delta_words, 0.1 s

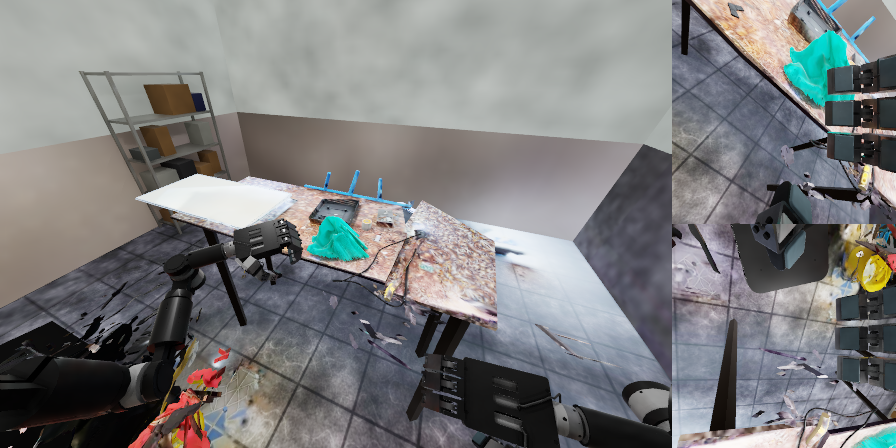R 258 585 167, 22 94 24, 55 8 -83, 65, tips -112 -57 136, -124 -130 138, -100 -151 138, -74 -168 130. L -166 531 548, 9 95 29, 55 -29 79, 46, tips -111 63 133, -111 116 134, -87 135 133, -63 154 127. Base. Camera 679, 0 55 83, 100 0 0

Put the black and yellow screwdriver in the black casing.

R right 0 tipaway 0 close 1t500500500i500499500m500500500r500500500 L right 0 close 1t500501500i500500500m501499500r500500500 B510499503
